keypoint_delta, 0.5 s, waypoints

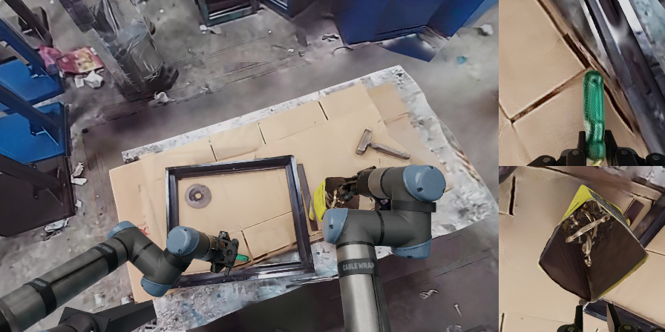R 294 857 235, -21 95 25, -78 -1 -63, 26. L -71 1057 34, 34 94 -9, -22 -1 -97, 20. Camera 1098, 0 95 32, 100 0 0

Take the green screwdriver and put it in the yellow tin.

R500500500496500497503500503 L451423572519480469524479424
